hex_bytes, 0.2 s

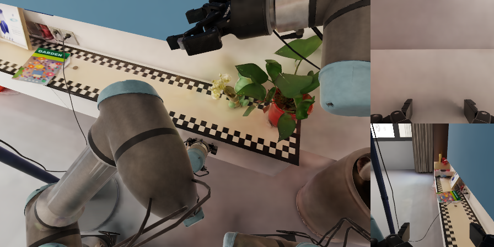R -11 223 348, -84 44 33, 37 1 93, 87. L 98 848 406, 22 77 60, -94 0 34, 76. Camera 1018, 1 85 52, 100 -1 0

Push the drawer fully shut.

8008008008008008000047F080380680380C801202
